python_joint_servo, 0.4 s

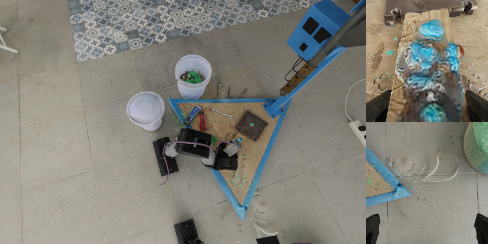R joints -13 74 91 -79 -6 -10, 277 -276 307, 49 -1 -87, -2 -100 0, 90. L joints -30 109 35 24 -45 -39, 365 156 15, 75 38 -55, 44 -90 -2, 67. Camera 27 7 1054, 11 35 -93, 96 -30 0
right.servo_j([-0.226, 1.299, 1.597, -1.372, -0.102, -0.178])
right.gripper.move(0.090)
left.servo_j([-0.527, 1.904, 0.605, 0.423, -0.783, -0.673])
left.gripper.move(0.067)

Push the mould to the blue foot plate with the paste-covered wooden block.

left.servo_j([-0.527, 1.909, 0.607, 0.465, -0.807, -0.662])
left.gripper.move(0.068)
